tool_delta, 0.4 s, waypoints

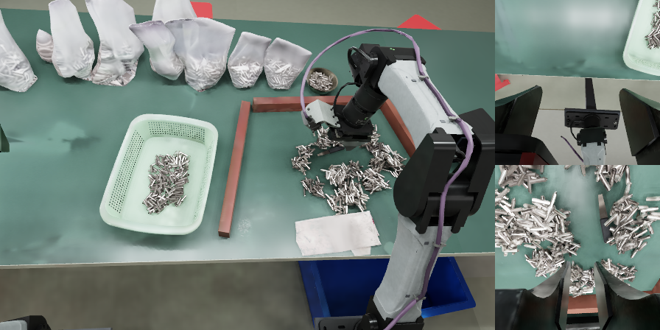R 302 634 434, -15 99 -4, -12 2 99, 26. L -365 419 252, -4 89 46, 100 1 6, 87. Camera 736, 8 87 49, 100 -9 0

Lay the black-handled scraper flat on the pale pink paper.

R506513559501482474499
